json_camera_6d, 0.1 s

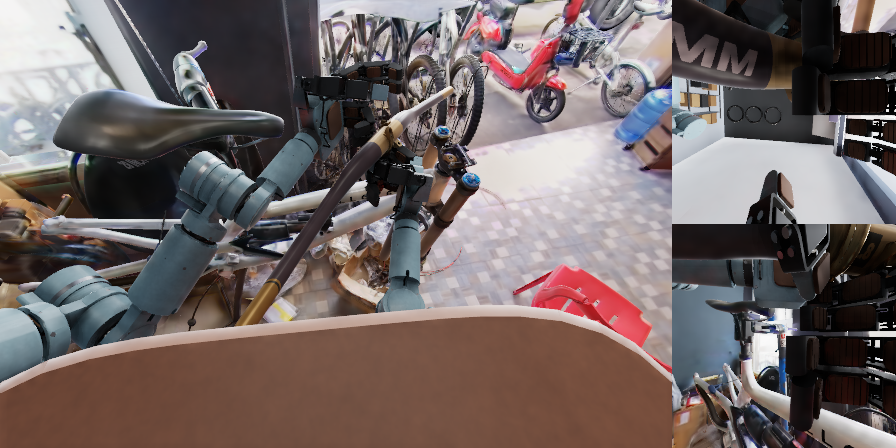R 53 -126 547, -95 -31 0, -16 52 -84, 0, tips -68 -89 87, -67 -94 100, -41 -93 87, -14 -81 61, 5 -92 53. L 81 -209 464, 90 19 -39, 43 -50 75, 82, tips -76 66 113, -91 158 115, -68 171 112, -12 82 60, 8 91 50. Base. Head -5 55. Camera 1669, 0 -56 -83
{"right": {"position": [0.053, -0.126, 0.547], "rotation": [-0.261, 0.798, 0.543, -0.165, 0.518, -0.839], "gripper": 0.000, "thumb": [-0.068, -0.089, 0.087], "index": [-0.067, -0.094, 0.100], "middle": [-0.041, -0.093, 0.087], "ring": [-0.014, -0.081, 0.061], "little": [0.005, -0.092, 0.053]}, "left": {"position": [0.081, -0.209, 0.464], "rotation": [0.055, 0.843, 0.536, 0.430, -0.504, 0.749], "gripper": 0.082, "thumb": [-0.076, 0.066, 0.113], "index": [-0.091, 0.158, 0.115], "middle": [-0.068, 0.171, 0.112], "ring": [-0.012, 0.082, 0.060], "little": [0.008, 0.091, 0.050]}, "base": [0.000, 0.000, 0.000], "head": [-0.088, 0.961]}

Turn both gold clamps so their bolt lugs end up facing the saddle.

{"right": {"position": [0.053, -0.126, 0.547], "rotation": [-0.264, 0.797, 0.543, -0.164, 0.517, -0.840], "gripper": 0.000, "thumb": [-0.069, -0.089, 0.087], "index": [-0.067, -0.095, 0.101], "middle": [-0.041, -0.093, 0.087], "ring": [-0.014, -0.081, 0.061], "little": [0.005, -0.092, 0.053]}, "left": {"position": [0.081, -0.209, 0.464], "rotation": [0.055, 0.843, 0.536, 0.429, -0.504, 0.749], "gripper": 0.085, "thumb": [-0.076, 0.067, 0.113], "index": [-0.091, 0.158, 0.115], "middle": [-0.067, 0.171, 0.112], "ring": [-0.012, 0.082, 0.060], "little": [0.008, 0.091, 0.050]}, "base": [0.000, 0.000, 0.000], "head": [-0.088, 0.960]}
